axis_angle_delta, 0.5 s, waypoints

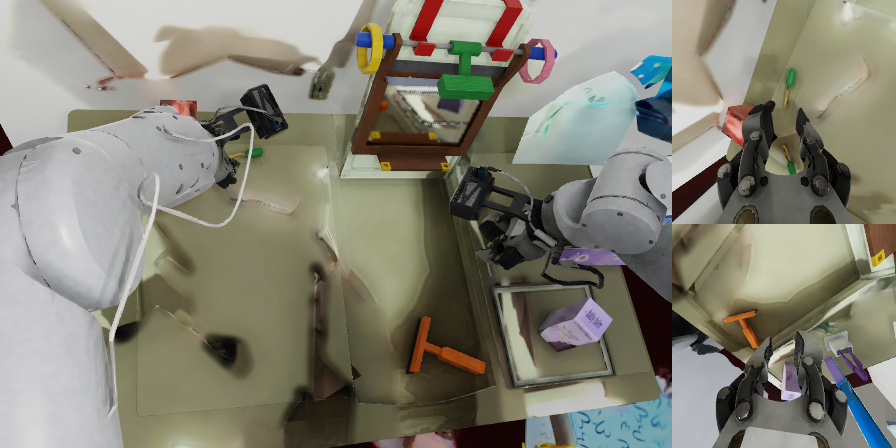R 401 -241 147, 12 17 -98, 82 -57 0, 30. L 583 123 69, 47 -35 -81, -84 -47 -28, 27. Camera 157 193 866, 35 -26 -90, -10 -97 24

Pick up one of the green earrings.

right position: 0.0 -0.1 -0.1; rotation: -0.86 -0.42 -0.29 0.2; gripper: 3.0
left position: -0.1 0.6 -1.0; rotation: -0.14 0.68 0.72 2.5; gripper: 2.6
